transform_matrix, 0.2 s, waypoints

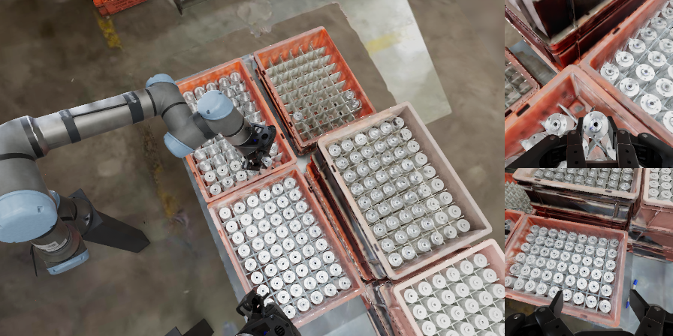R 375 -362 420, 52 2 -85, 0 -100 -2, 88. L 623 -25 232, 23 -40 -89, -86 -51 1, 35. Camera 370 -273 1265, 19 24 -95, 78 -63 0
right matrix: 0.854 0.005 0.520 0.375 -0.007 -1.000 0.021 -0.362 0.520 -0.022 -0.854 0.420; gripper: 0.088
left matrix: 0.455 -0.860 0.232 0.623 -0.760 -0.510 -0.402 -0.025 0.464 0.006 -0.886 0.232; gripper: 0.035

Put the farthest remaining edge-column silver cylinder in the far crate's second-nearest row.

left matrix: 0.451 -0.861 0.236 0.625 -0.760 -0.509 -0.403 -0.025 0.467 0.002 -0.884 0.314; gripper: 0.001
